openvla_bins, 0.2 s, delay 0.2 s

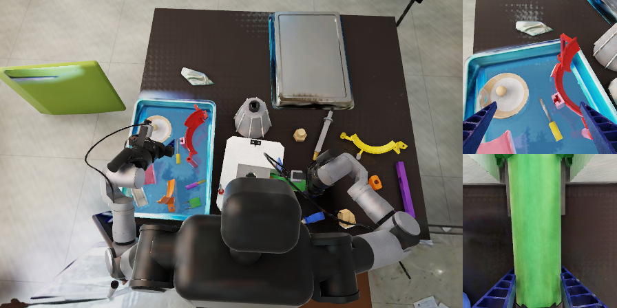R 304 134 1340, -25 30 92, 14 -93 35, 48. L -270 -65 1228, 25 -52 81, 95 28 -12, 103. Camera 1341, -1 -35 -94

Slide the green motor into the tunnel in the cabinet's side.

123 127 128 128 128 128 12 128 128 128 128 128 128 255
